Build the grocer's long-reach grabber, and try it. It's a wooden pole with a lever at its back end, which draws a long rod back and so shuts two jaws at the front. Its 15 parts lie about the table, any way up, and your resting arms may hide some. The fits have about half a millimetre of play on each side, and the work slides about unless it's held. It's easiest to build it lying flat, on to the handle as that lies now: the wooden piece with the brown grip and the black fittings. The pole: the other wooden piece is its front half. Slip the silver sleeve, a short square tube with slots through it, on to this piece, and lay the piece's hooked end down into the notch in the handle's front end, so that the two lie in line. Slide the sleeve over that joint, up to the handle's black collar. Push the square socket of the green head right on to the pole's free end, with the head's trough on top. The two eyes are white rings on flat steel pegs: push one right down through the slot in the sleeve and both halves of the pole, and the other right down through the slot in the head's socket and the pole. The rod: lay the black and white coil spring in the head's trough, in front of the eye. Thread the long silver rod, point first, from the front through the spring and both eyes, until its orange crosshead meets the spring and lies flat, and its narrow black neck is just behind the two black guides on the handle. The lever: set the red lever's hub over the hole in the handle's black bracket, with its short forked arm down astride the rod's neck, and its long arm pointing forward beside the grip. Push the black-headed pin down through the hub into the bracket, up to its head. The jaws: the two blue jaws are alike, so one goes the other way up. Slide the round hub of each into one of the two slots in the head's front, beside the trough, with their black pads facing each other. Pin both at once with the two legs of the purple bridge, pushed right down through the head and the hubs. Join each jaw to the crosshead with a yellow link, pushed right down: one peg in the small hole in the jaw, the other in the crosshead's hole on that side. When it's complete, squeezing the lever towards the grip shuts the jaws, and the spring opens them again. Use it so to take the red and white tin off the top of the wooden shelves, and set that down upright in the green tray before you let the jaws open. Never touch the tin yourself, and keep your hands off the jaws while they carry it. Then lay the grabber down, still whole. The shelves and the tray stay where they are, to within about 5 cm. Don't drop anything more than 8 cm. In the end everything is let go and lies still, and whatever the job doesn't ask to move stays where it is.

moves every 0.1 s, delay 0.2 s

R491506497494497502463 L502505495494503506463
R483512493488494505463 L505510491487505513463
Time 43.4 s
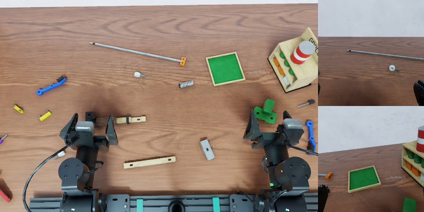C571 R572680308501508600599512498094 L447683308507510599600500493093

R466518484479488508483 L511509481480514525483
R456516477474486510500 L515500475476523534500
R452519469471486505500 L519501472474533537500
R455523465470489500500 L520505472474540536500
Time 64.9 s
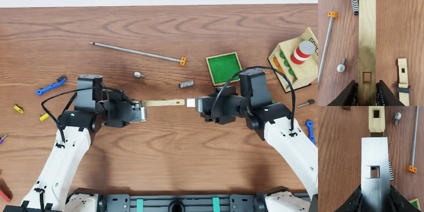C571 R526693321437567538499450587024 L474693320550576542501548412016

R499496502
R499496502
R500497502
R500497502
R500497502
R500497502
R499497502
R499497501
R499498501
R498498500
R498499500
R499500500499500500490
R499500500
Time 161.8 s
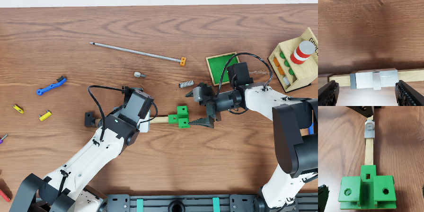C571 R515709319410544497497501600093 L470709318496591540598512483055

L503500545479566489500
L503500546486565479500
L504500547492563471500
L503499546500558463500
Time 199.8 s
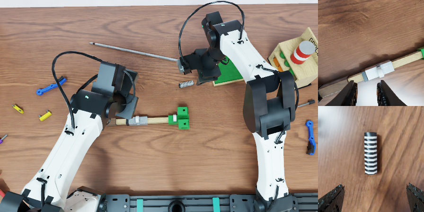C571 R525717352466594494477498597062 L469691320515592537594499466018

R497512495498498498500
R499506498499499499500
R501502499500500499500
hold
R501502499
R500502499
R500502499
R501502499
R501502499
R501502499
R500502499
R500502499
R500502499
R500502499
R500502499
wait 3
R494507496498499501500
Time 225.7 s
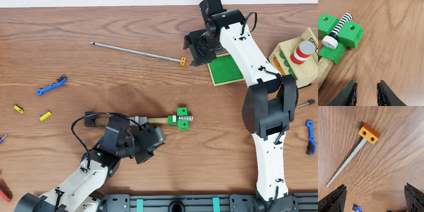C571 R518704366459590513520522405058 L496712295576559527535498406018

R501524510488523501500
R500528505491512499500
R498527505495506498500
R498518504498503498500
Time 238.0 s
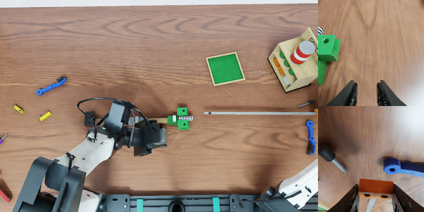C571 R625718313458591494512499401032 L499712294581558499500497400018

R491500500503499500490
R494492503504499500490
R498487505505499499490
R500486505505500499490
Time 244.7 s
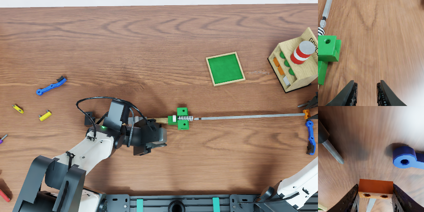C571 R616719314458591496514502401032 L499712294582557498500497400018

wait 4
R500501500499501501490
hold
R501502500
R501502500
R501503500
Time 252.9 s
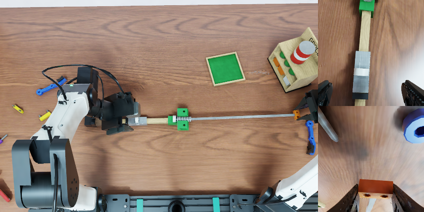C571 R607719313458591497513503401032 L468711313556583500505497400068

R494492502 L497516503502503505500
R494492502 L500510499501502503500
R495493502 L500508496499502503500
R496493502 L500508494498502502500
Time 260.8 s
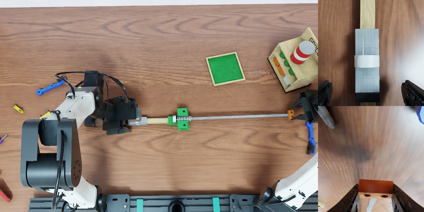C571 R603720314457590497512502401032 L468722315550587500499500400068

L503506501
L503506501
L502505501
L501504501
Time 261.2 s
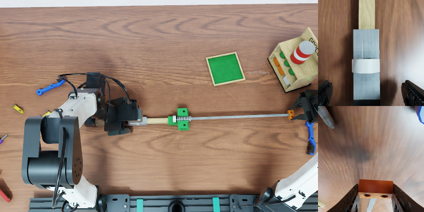C571 R603720314457590497512502401032 L469724314550587500499500400068

L500503501
hold
hold
hold
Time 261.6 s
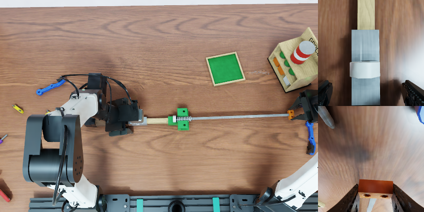C571 R603720314457590497512502401032 L469725314550587499499500400068

hold
hold
hold
L500500500500500500460
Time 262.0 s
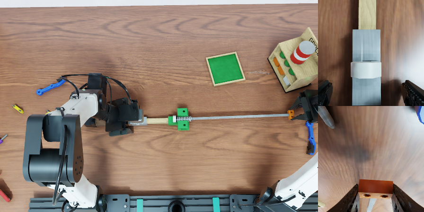C571 R603720314457590497512502401032 L469725314550587500500500400068

L500500500500500500460
L500500500500500500460
L500500500500500500471
L500500500501500500477
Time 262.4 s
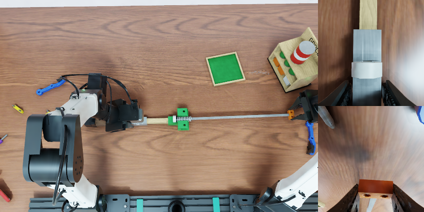C571 R603720314457590497512502401032 L469726314550587500501500400024

L500500500501500500477
L500500500500500500477
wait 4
R498498499
R496496499501500499490
R496496499
R493496498
R489497498
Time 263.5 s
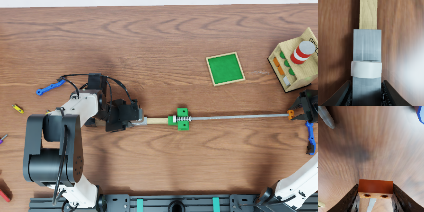C571 R603719314457590497512503401032 L469726315550587500501500400024

R488498498
R488499499
R488499499
R488499498
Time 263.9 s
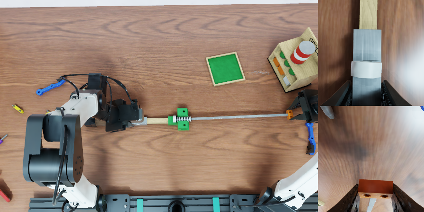C571 R601719314457590497512503401032 L469726315550587500501500400024

R487499498
R487499498
R487499499
R487500499
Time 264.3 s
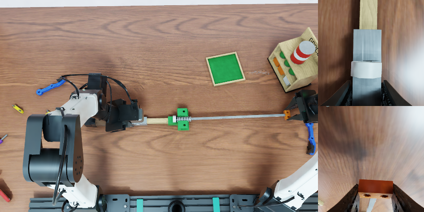C571 R599719313457590497512502401032 L469726315550587500501500400024

R486500498
R488500498
R488500498
R487500498
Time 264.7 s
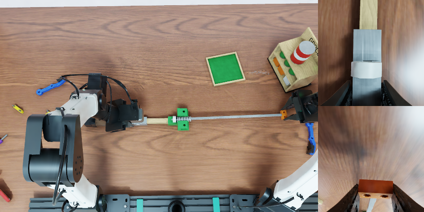C571 R596719314457590497512503401032 L469726315550587500501500400024

R487500497
R487500497500500501490
R488500498
R488500498
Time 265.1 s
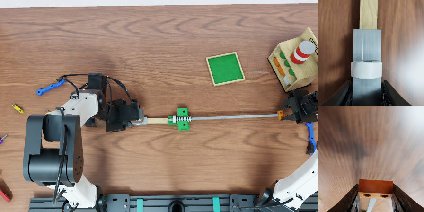C571 R594719313457590497512502401032 L469726315550587500501500400024

R486500498
R486499498
R487499498
R487500498
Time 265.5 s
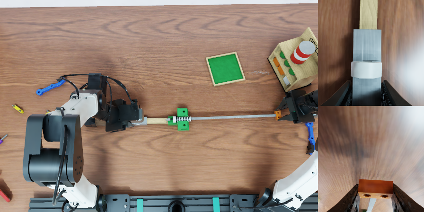C571 R591719313457590497512502401032 L469726315550587500501500400024

R486500497
R487500497
R487499497
R486500498
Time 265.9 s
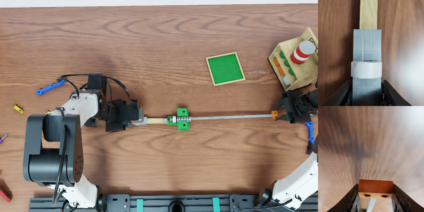C571 R589719313457590497512502401032 L469726315550587500501500400024

R487500498
R486500497
R487500497
R487500497
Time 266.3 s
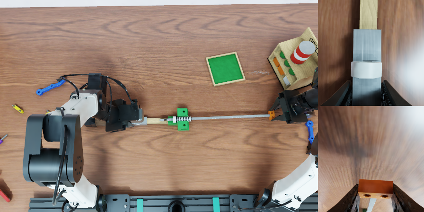C571 R586719313457590497512502401032 L469726315550587500501500400024

R487500497
R486500497
R487500497500501501490
R487500497
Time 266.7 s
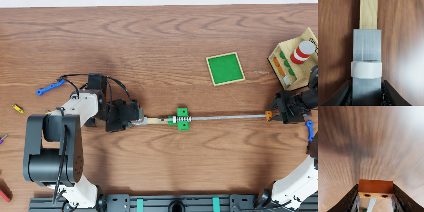C571 R584719313457590497512502401032 L469726315550587500501500400024

R486500497
R487500497
R486500497
R486500497
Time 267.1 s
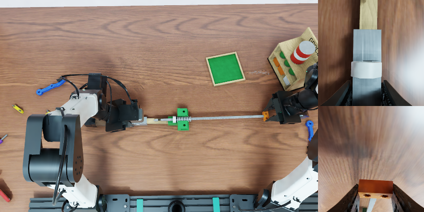C571 R581719313457590496511501401032 L469726315550587500501500400024

R486500497
R487500497
R486500496
R487500496
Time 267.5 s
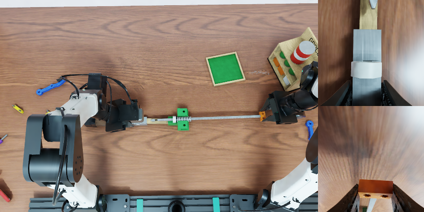C571 R579719313457590497511502401032 L469726315550587500501500400024

R486500496
R486500497
R487500497
R487500496
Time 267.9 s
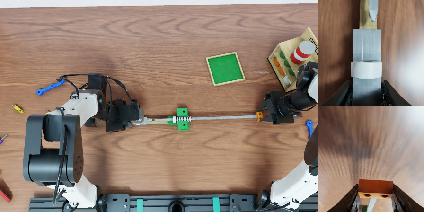C571 R576719313457590497511502401032 L469726315550587500501500400024

R486501496
R487501496
R488500496
R489500496
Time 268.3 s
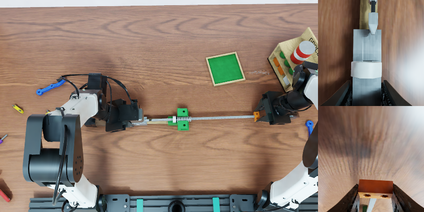C571 R573719313457590497511502401032 L469726315550587500501500400024

R491500496
R493500497
R495502497499501502490
R496503499
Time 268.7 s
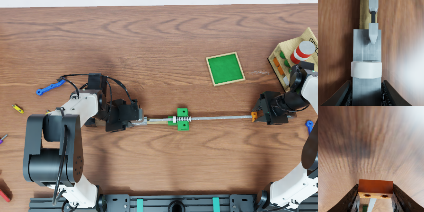C571 R572719312457590497511502401032 L469726315550587500501500400024

R496503499
R496503499
R496503499
R496503499
R496503499
R496503498
R496503498
R496503498
R496502498
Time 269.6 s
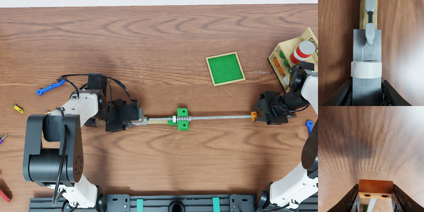C571 R572719313457590497511502401032 L469726315550587500501500400024

R497502498
R497503498
R497503498
R497502498
R497502498
R497503498
R497503498
R497503497
R497503498
R497503497
R497502498
R497502498
R497502498
R497503498
R497503498
R497502498
R497503497
R496503498
R495503498
R492502498
R490502497
R492502497
R492501498
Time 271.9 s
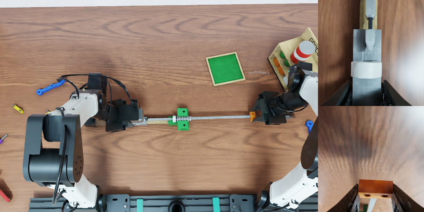C571 R570719313456590497511501401032 L469726315550587500501500400024

R492500499
R493499499
R495499498
R496499498
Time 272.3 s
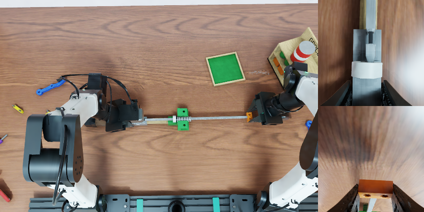C571 R568720313456590496510501401032 L469726315550587500501500400024

R496498499
R497498499
R499498499
R499498499
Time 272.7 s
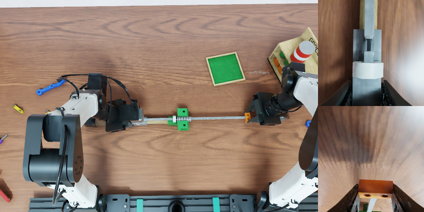C571 R567720312455589496510500400032 L469726315550587500501500400024

R499498499
R499498499
R499498499
R499498499
R499498499
R499498500
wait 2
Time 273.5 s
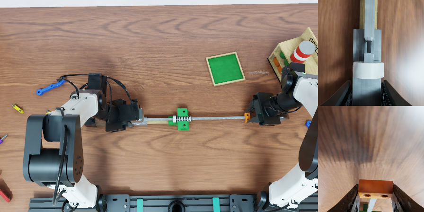C571 R566720312456589496509500400032 L469726315550587500501500400024

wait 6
R499500500
R498500500
R495500499
R492500499
R491501498
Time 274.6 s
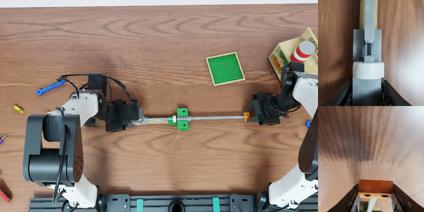C571 R566719313456590497510502401032 L469726315550587500501500400024

R491501497
R491502496
R491502497
R490502497
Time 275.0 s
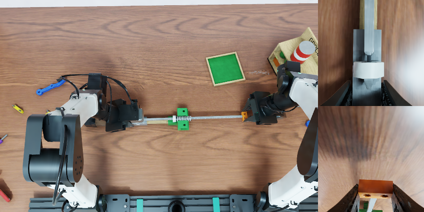C571 R563719313456590498510502401032 L469726315550587500501500400024

R490502497
R491502496
R490502496
R490502496
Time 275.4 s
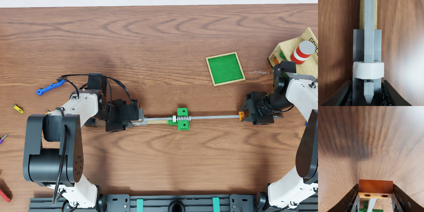C571 R561719313456590498510502401032 L469726315550587500501500400024

R490502497
R491502496
R491502496
R491501496
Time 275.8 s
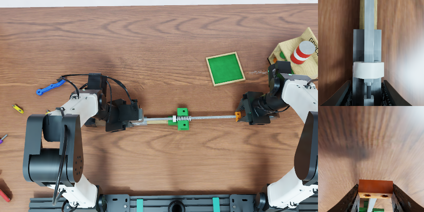C571 R558719313456590498510502401032 L469726315550587500501500400024

R490501497
R490502497
R491502497
R491502496
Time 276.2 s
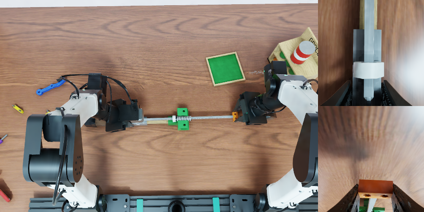C571 R556719313457590498510502401032 L469726315550587500501500400024

R490502496
R491502496
R491502496
R490502496
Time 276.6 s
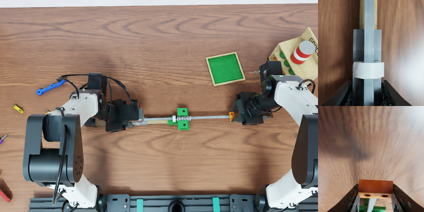C571 R553719313456590498510502401031 L469726315550587500501500400024

R490502496
R491502496
R491502496
R491501496
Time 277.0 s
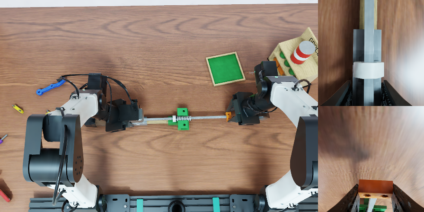C571 R550719313456590498510502401031 L469726315550587500501500400024

R490501496
R490502497
R491502497
R491502496
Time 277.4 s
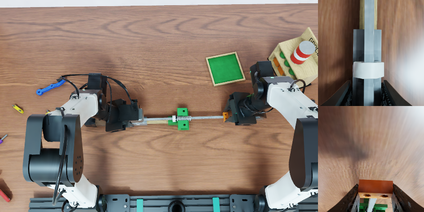C571 R547719313456590498510502401031 L469726315550587500501500400024

R491502496
R491502496
R491502497
R491502497
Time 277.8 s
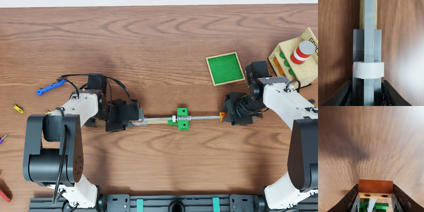C571 R545719313456590498510502401031 L469726315550587500501500400024

R492502497
R492502497498501500490
R491502496
R492502497
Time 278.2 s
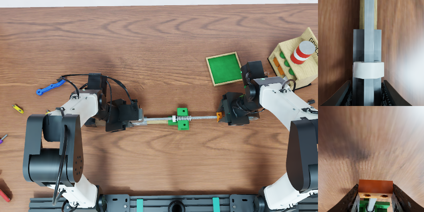C571 R542719313456590497510502401031 L469726315550587500501500400024

R492502497
R492502498
R492502498
R492502499
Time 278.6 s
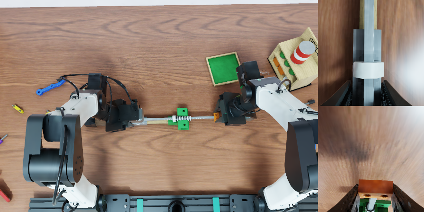C571 R540719313456590497510502401031 L469726315550587500501500400024

R491502499499501499490
R492502500
R492502500
R493502501
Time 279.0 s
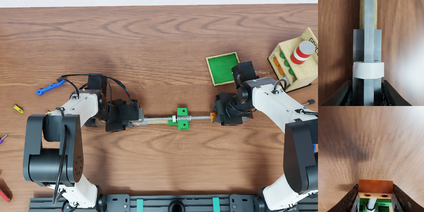C571 R537719313456590497510502401031 L469726315550587500501500400024

R492501503
R492502503
R491502504
R490503505
